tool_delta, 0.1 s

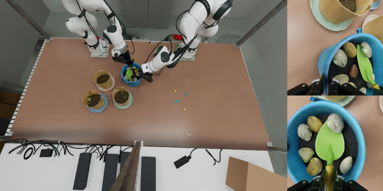R -112 857 576, 25 95 -17, -86 30 41, 17. L -11 872 469, -45 89 6, -80 -44 40, 10. Camera 1047, 1 95 31, 100 -1 0

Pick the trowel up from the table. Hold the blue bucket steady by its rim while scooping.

R508512497500505501483 L498498499500499499490
